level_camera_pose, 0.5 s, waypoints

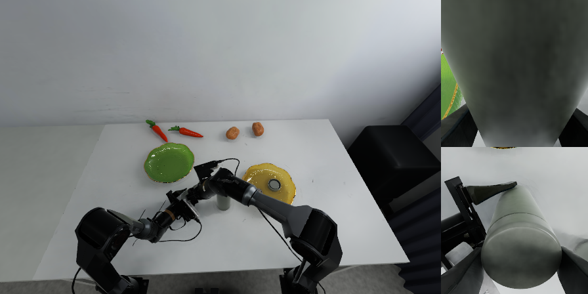R -78 693 343, -38 89 26, 84 21 50, 60. L -133 806 384, 44 44 78, 62 49 -62, 61. Camera 854, 0 77 64, 100 0 0
R481673336462589526584521550060 L467701346544544578562549438061

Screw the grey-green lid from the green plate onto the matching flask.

R481673336462589526584522549087 L468698347545539580564548440020
